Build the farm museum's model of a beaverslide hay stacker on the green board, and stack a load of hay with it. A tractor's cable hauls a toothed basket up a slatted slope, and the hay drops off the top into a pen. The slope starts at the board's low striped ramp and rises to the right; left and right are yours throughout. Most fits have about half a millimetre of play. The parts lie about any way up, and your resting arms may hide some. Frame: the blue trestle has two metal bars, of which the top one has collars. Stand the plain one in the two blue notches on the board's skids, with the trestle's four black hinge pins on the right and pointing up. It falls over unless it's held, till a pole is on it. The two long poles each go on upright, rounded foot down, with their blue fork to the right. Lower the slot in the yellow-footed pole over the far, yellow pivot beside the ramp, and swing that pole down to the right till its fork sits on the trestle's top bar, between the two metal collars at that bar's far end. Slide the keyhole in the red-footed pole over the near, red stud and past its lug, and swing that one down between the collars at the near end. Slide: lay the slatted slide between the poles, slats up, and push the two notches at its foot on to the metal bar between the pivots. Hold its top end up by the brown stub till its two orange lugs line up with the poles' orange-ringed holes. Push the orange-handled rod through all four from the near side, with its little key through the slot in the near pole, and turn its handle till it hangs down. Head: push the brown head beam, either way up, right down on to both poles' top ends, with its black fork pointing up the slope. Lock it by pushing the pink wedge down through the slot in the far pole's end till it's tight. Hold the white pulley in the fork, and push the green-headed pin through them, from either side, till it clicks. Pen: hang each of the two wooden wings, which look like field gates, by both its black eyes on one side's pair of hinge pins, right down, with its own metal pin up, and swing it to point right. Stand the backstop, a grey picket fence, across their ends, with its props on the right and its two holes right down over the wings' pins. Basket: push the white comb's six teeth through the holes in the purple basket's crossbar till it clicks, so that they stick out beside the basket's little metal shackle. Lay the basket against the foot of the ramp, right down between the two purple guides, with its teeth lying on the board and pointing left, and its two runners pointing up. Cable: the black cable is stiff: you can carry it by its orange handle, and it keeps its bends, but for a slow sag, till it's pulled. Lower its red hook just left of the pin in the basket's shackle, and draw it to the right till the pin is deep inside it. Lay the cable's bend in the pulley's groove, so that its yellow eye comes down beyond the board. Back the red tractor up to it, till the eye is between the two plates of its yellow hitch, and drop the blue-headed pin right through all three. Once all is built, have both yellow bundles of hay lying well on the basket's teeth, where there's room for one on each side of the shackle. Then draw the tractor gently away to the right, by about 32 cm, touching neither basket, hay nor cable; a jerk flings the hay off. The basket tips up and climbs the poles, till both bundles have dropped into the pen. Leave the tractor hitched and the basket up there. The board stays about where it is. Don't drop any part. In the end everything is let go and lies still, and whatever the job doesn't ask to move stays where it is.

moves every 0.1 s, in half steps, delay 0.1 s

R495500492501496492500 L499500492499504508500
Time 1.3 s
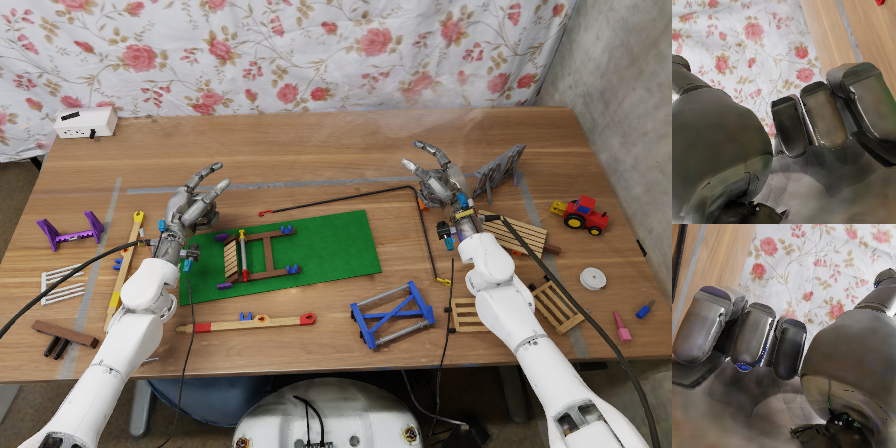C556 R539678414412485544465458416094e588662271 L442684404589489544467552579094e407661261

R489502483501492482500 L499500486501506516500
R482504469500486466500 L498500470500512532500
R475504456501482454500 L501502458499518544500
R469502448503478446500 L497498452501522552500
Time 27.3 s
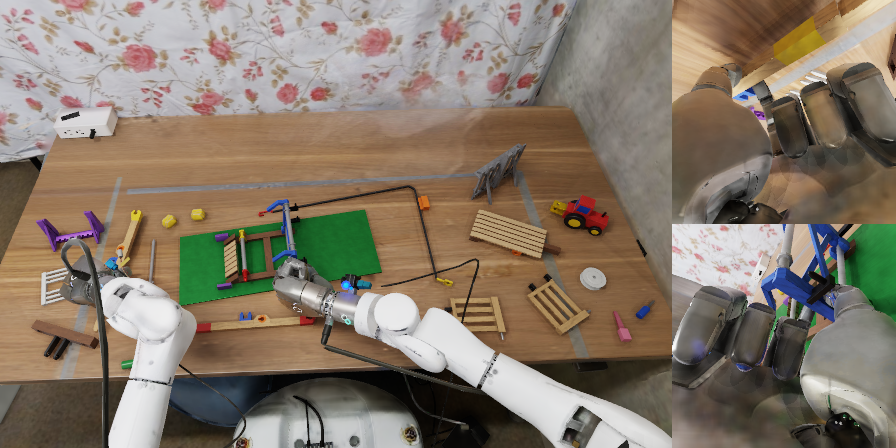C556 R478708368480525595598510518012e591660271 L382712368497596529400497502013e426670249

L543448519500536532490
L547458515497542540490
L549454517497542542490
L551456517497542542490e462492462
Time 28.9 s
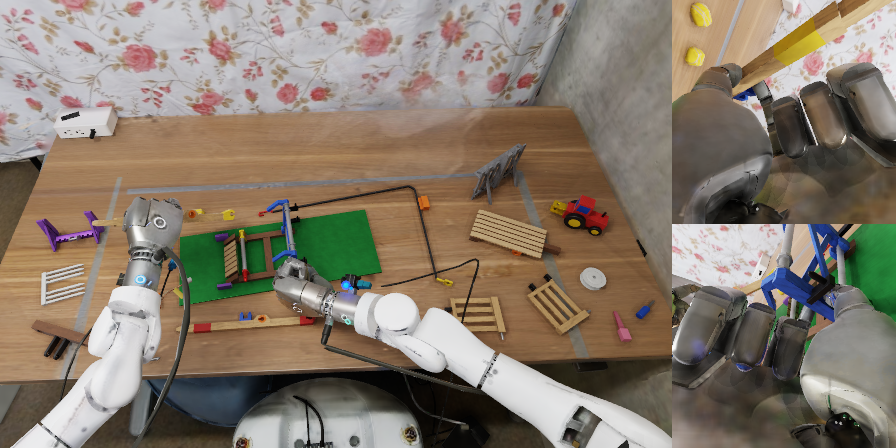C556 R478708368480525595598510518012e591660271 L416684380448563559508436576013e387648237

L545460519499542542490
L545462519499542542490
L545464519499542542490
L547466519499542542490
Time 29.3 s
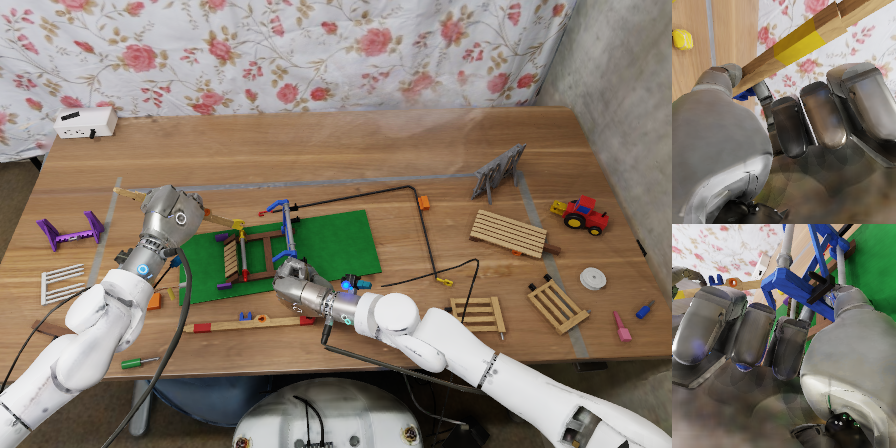C556 R478708368480525595598510518012e591660271 L424678383451549572547446569013e378636243

L547466519497542542490
L547468519497542542490
L545466521499544542490
L545470519499542540490e499486544
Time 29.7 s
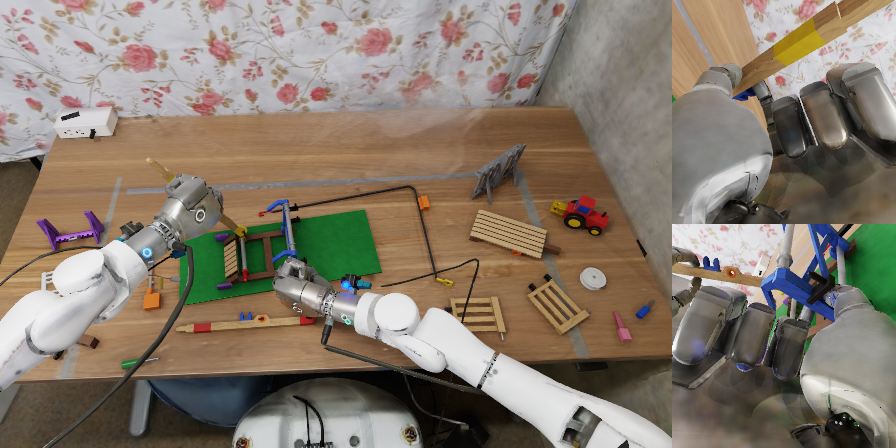C556 R478708368480525595598510518012e591660271 L434673386463539584579466551013e375628252

L541472521497540542490e505496550
L539474521498538536490
L535470522500534534490
L527484516500528528490
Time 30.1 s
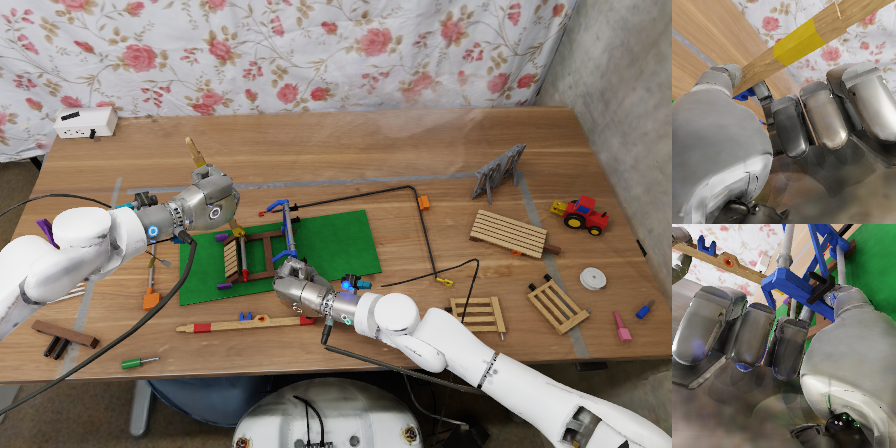C556 R478708368480525595598510518012e591660271 L441670389477532592596491527013e375626261

L527486514501524522490
L517492509499516516490
L514494507499510510490
L506496504500504506490
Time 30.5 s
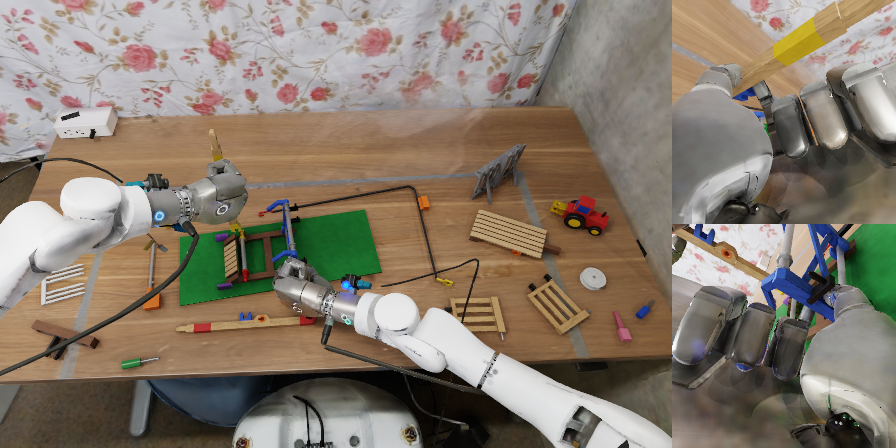C556 R478708368480525595598510518012e591660271 L445668391485531594599502515013e377624268

hold
hold
hold
hold
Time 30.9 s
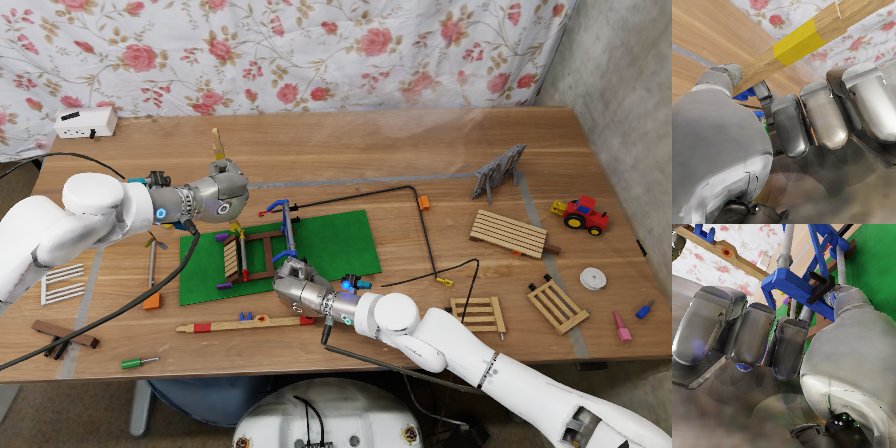C556 R478708368480525595598510518012e591660271 L445668391485531594599503515013e377624268

L496506500502500496490
L494514500503500490490
L488522497501500490490
L488520497499500490490
L490514497499500492490
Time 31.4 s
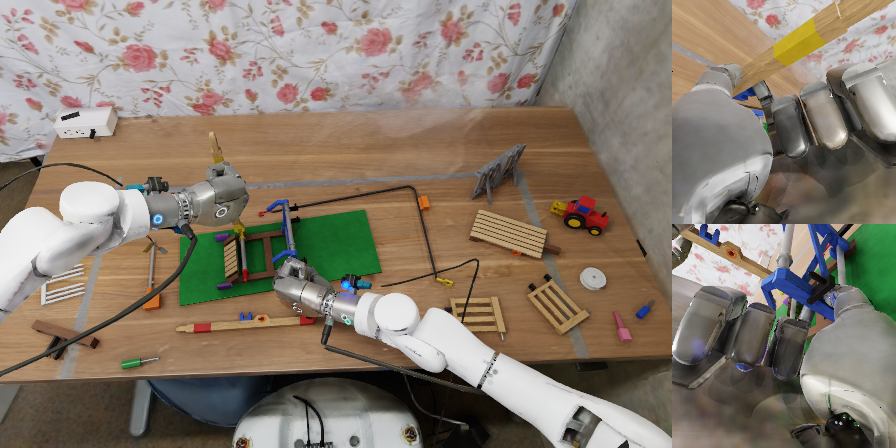C556 R478708368480525595598510518012e591660271 L445671391488531594599496514013e377625266

L492510499
L496508500
L498506500
L500510500
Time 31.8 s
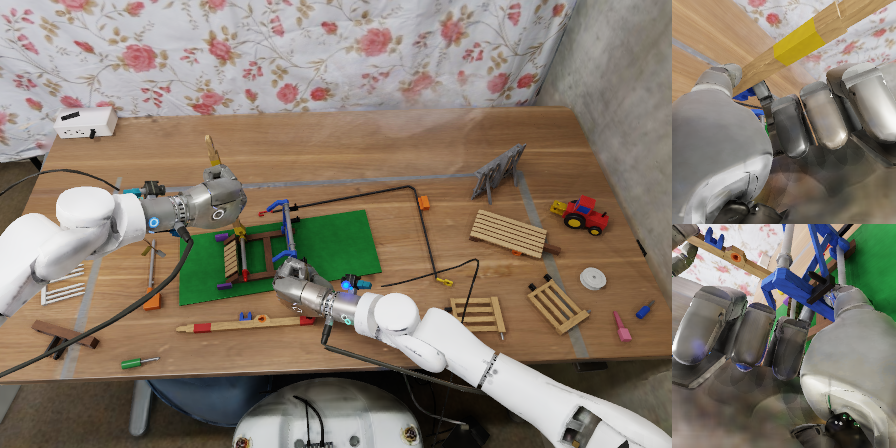C556 R478708368480525595598510518012e591660271 L444672391488531594599495514013e377626265

L500510500
L500510498
L500508498
L500508496e504512496
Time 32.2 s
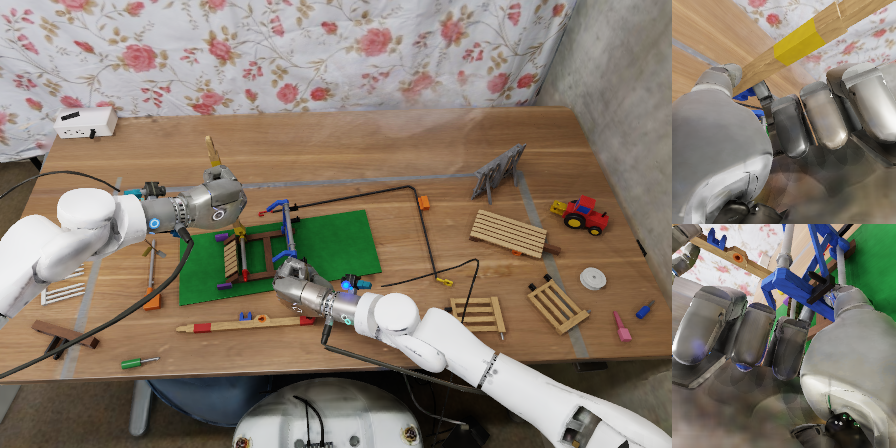C556 R478708368480525595598510518012e591660271 L444673391488531594599495514013e377626265

L500508496e504510496
L500508496
L500508496
L498508496
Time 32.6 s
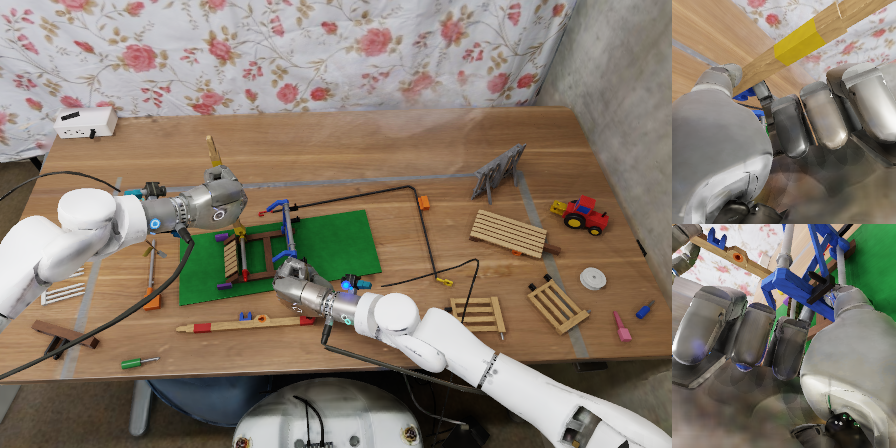C556 R478708368480525595598510518012e591660271 L444673391488531594599494514013e377627265

L498508496
L498508496
L498506496
L500506498
L498506498
L498506498
L498506498
L500500498
L500494500
L498494498500500500490
L498492498
L498496498
L500498500
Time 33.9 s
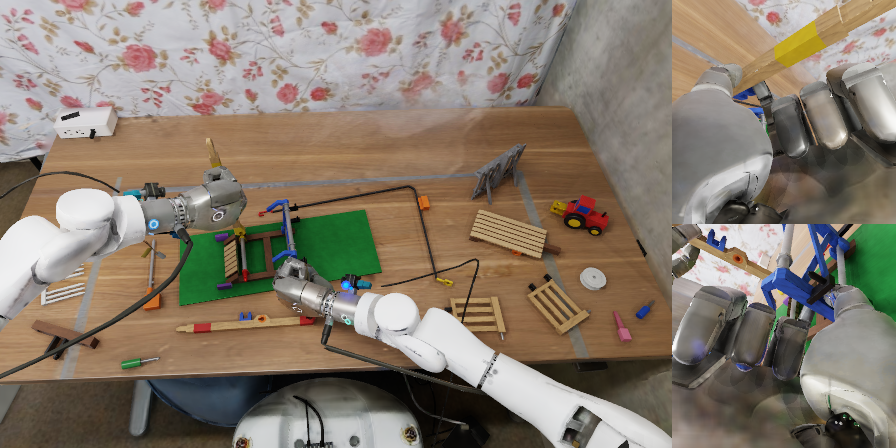C556 R478708368480525595598510518012e591660271 L444673390488532594599494514013e377627265

L500500502
L500502502
L500506502
L500508502
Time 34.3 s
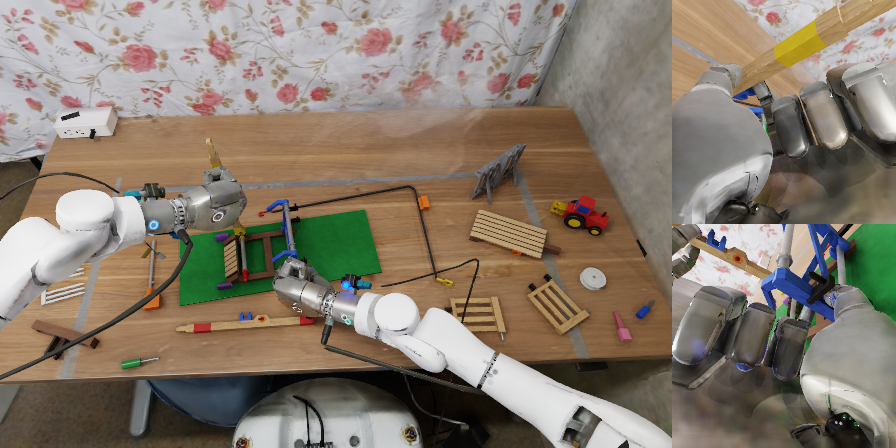C556 R478708368480525595598510518012e591660271 L444673390488531594599494514013e377627265

L500508500
L500508500
L500508498
L500508498
L500508498
L500508498
L500508498
L500508498
L498508498
L500508498
L500508498
L500508498
L500508498
L500502498
L500498498
L500496498500502500490
